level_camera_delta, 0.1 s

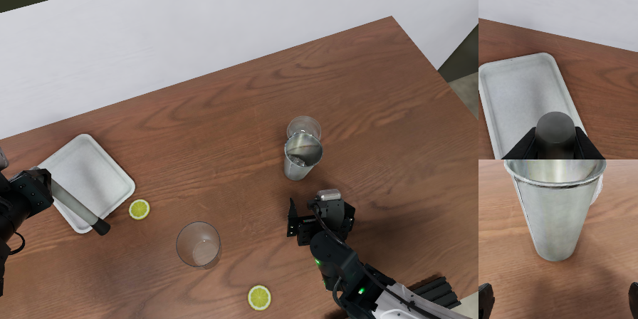R 160 672 195, -10 41 91, 99 -2 12, 91. L -378 543 204, -11 63 77, 89 -28 36, 23. Camera 760, 0 91 40, 100 0 0

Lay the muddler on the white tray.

R493493510504505503500 L475526515486492497490
